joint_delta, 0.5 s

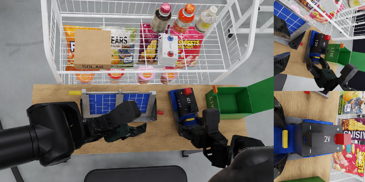R joints 2 -48 57 -113 -63 16 -49, 318 -151 -77, 61 10 -79, 15 -99 0, 60. L joints 108 109 61 -133 54 15 4, 295 68 78, 27 -70 -67, -93 -36 1, 32. Camera 133 204 854, 31 -15 -94, -5 -99 14

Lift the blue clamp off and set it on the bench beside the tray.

R508471494446482507472488 L500500500500500500500501
